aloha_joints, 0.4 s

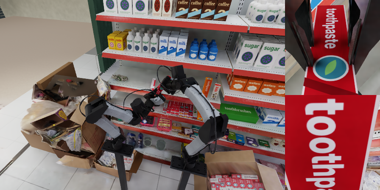R joints 38 72 88 -50 -5 54, 273 2 363, 60 58 -55, 4 -71 -70, 30. L joints -55 62 21 68 -32 65, 254 26 338, 87 -31 38, 6 -71 -71, 30. Camera -564 -102 914, 77 22 -60, 27 -96 0
[-0.952, 1.081, 0.366, 1.180, -0.561, 1.131, 0.30, 0.661, 1.251, 1.531, -0.867, -0.090, 0.939, 0.31]

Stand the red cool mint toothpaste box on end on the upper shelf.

[-0.954, 1.073, 0.369, 1.157, -0.565, 1.126, 0.64, 0.661, 1.248, 1.525, -0.863, -0.090, 0.939, 0.24]
